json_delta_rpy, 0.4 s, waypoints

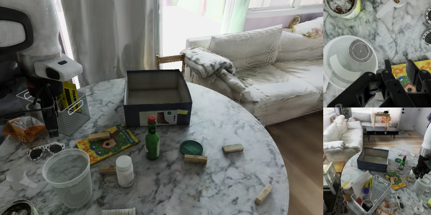R 432 -25 191, -13 3 -99, 50 87 -4, 30. Camera 243 -503 576, 68 45 -58, 57 -82 2

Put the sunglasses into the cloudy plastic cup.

{"arm": {"position": {"x": 42.6, "y": 47.6, "z": -64.8}, "rotation": {"roll": 15.8, "pitch": 18.7, "yaw": -19.8}}}
